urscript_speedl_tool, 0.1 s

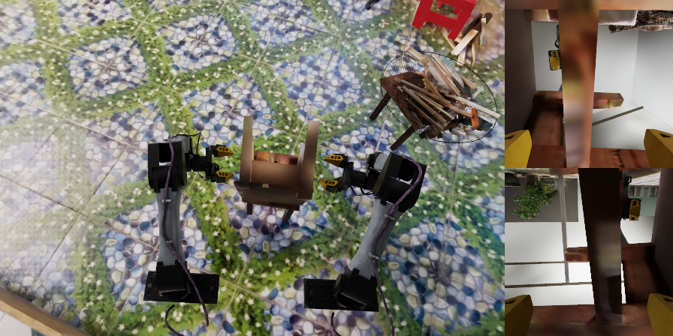R 270 926 396, -95 7 30, -30 3 -95, 75. L -65 950 430, 100 6 3, -3 -3 100, 74. Camera 1336, 1 92 40, 100 -2 0

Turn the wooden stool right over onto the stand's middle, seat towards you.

speedl(in_tool([0.002, -0.002, -0.018, 0.04, 0.05, -0.03]), a=5) # right
rq_move(50) # right
speedl(in_tool([0.001, -0.006, -0.017, -0.07, -0.01, -0.02]), a=5) # left
rq_move(50) # left
